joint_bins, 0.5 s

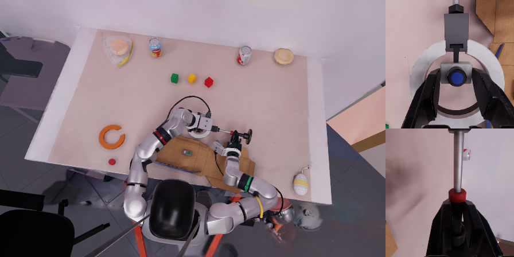R joints -56 -71 70 -36 17 68 -25, 365 -206 104, 96 -10 -26, 26 -2 96, 13. L joints -94 19 -67 47 -22 23 -62, 384 -59 105, 16 -51 -85, -96 13 -26, 37. Camera 2 -39 1057, 36 2 -93, 10 -99 2

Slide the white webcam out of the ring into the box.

127 128 129 127 128 127 127 0 111 151 131 93 119 155 117 0
